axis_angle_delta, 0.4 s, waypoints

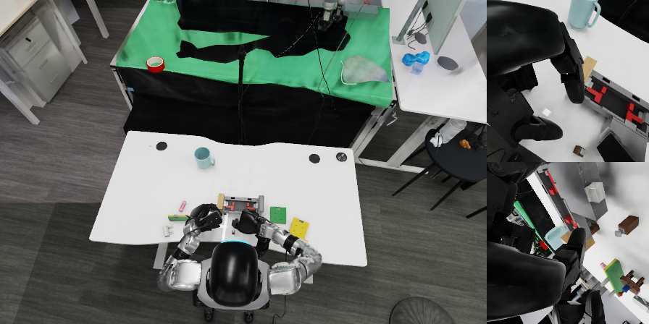R 271 -34 65, 50 -3 -86, -4 100 -5, 82, tips -14 36 132, -15 131 130, -48 45 63. L 257 89 107, -6 -62 -78, -100 7 3, 35, tips 5 -67 132, 5 -107 131, -40 -46 63. Camera -133 -16 1255, 51 1 -86, 5 -100 2

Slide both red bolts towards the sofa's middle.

right position: 4.6 2.3 3.8; rotation: -0.40 0.26 -0.88 7.2; gripper: 8.8; thumb: 0.0 0.0 0.0; index: 0.0 -0.1 0.0
left position: 0.0 0.0 0.0; rotation: -0.26 0.93 0.27 0.1; gripper: 4.0; thumb: 0.0 0.0 0.0; index: 0.0 0.1 0.0
